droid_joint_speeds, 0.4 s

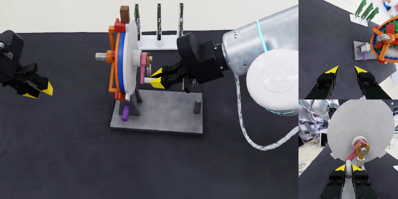R joints 0 -52 23 103 -15 72 -59, 649 -8 161, 13 86 -49, 99 -15 0, 14. L joints 23 -18 -14 106 30 44 1, 622 272 171, 18 -43 -89, -19 -90 40, 39. Camera 128 17 686, 66 0 -75, -4 -100 -3

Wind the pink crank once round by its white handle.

[-0.04, -0.06, 0.02, -0.13, -0.01, -0.08, -0.04, 1.00, 0.00, 0.00, 0.00, 0.00, 0.00, 0.00, 0.00, 0.54]
